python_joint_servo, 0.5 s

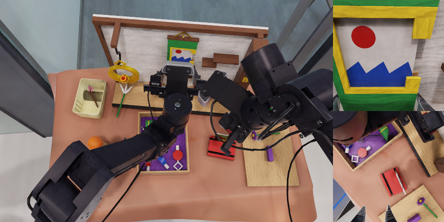R joints 24 92 92 -70 -10 -26, 319 -137 252, 19 28 -94, 78 -62 -3, 21. L joints -43 133 81 44 -36 -4, 511 -45 150, 98 -12 -18, -13 -99 -2, 72. Camera 126 -3 813, 37 0 -93, -3 -100 -1
right.servo_j([0.414, 1.606, 1.609, -1.230, -0.177, -0.462])
right.gripper.move(0.021)
left.servo_j([-0.754, 2.321, 1.410, 0.762, -0.635, -0.066])
left.gripper.move(0.072)

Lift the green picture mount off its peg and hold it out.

right.gripper.move(0.020)
left.servo_j([-0.761, 2.313, 1.408, 0.779, -0.640, -0.073])
left.gripper.move(0.031)
